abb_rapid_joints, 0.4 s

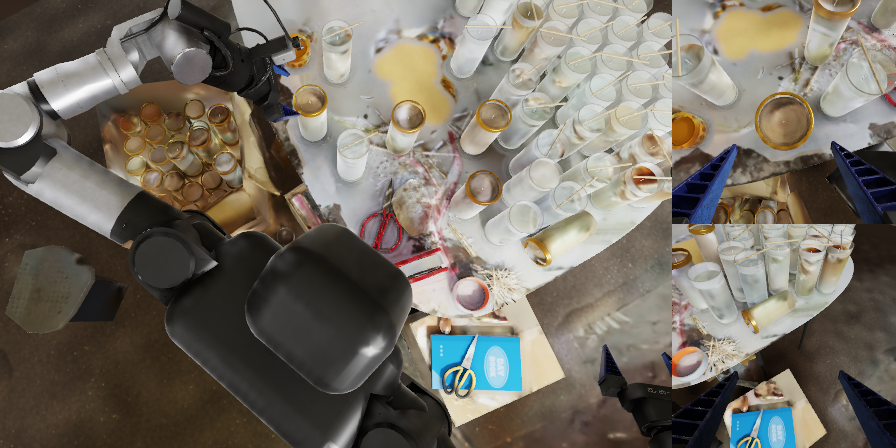R joints 58 -86 -57 -89 33 -57 19, 352 -511 222, 71 40 -58, 51 -86 4, 103. L joints 64 97 72 -119 117 48 113, 374 329 206, 51 -38 -77, -60 -80 0, 96. Camera 60 -39 1023, 17 14 -98, 62 -79 0
T_ROB_R: MoveAbsJ [58.0,-85.6,-57.1,-88.5,33.1,-56.8,18.7], vmax, fine, tool0;
T_ROB_R: g_MoveTo 103.4;
T_ROB_L: MoveAbsJ [63.9,97.3,71.7,-119.2,117.4,48.2,112.7], vmax, fine, tool0;
T_ROB_L: g_MoveTo 96.1;

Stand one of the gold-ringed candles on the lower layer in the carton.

T_ROB_L: MoveAbsJ [67.2,105.4,66.3,-118.4,114.0,37.0,109.6], vmax, fine, tool0;
T_ROB_L: g_MoveTo 95.7;
